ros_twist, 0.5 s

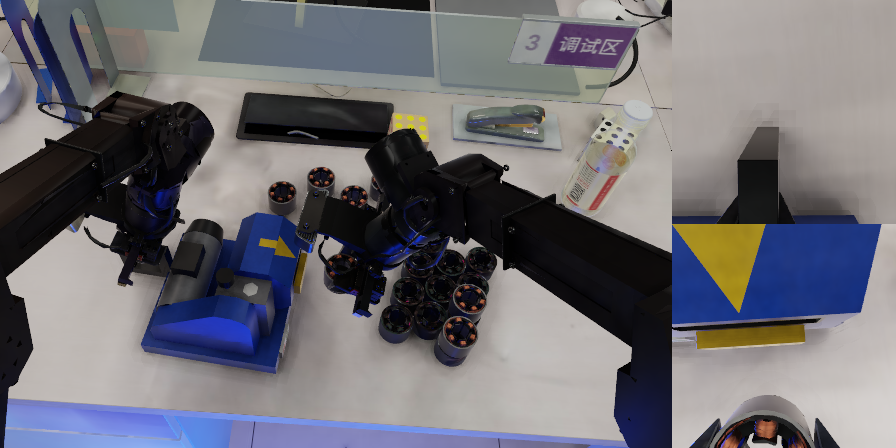R 377 -46 81, 12 47 -87, 97 -24 0, 43. L 421 213 60, 6 31 -95, 98 -19 0, 14. Camera 3 -2 715, 58 -5 -82, -3 -100 4

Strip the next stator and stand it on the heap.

right_twist: {linear: {x: 0.020, y: -0.126, z: 0.000}, angular: {x: 0.00, y: 0.00, z: -1.19}}
right_gripper: {position: 0.028}
left_twist: {linear: {x: 0.000, y: -0.001, z: 0.000}, angular: {x: 0.00, y: -0.01, z: 0.00}}
left_gripper: {position: 0.000}
